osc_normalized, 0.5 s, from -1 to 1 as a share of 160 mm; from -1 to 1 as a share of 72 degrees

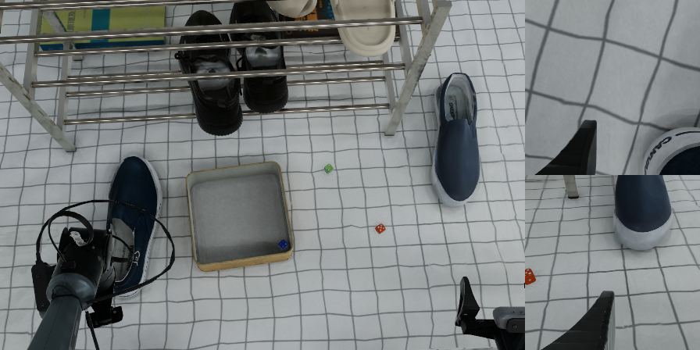R 168 -302 115, 92 0 -40, -1 -100 -1, 100. L 180 351 54, -6 17 -98, 96 28 -1, 99. Camera 12 74 1013, 36 0 -93, -1 -100 0

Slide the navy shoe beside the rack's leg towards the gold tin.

[0.000, 0.000, 0.000, 0.000, 0.000, 0.000, -1.00, -0.001, -0.001, 0.192, 0.014, -0.142, -0.019, -1.00]
